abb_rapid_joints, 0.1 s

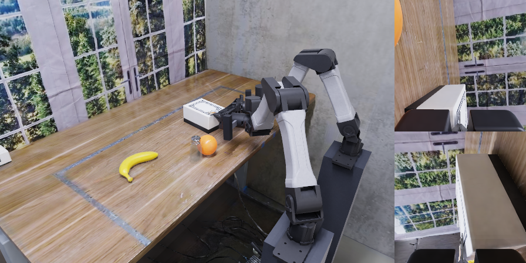R joints 7 121 47 66 -20 89, 485 -96 89, 89 44 -12, -12 -3 -99, 0. L joints -44 129 69 48 -52 -93, 488 -63 92, 98 16 -13, 15 -10 98, 0. Camera -117 853 641, 53 -69 -50, -79 -61 0
T_ROB_R: MoveAbsJ [6.6,121.2,47.4,66.1,-19.8,89.0], vmax, fine, tool0;
T_ROB_R: g_MoveTo 0.0;
T_ROB_L: MoveAbsJ [-43.5,129.0,69.2,47.7,-51.9,-92.7], vmax, fine, tool0;
T_ROB_L: g_MoveTo 0.2;

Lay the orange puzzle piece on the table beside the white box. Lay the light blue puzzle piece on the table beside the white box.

T_ROB_R: MoveAbsJ [4.9,114.2,46.8,61.8,-21.7,88.4], vmax, fine, tool0;
T_ROB_L: MoveAbsJ [-43.0,125.6,68.7,44.5,-51.7,-92.8], vmax, fine, tool0;
T_ROB_L: g_MoveTo 0.0;
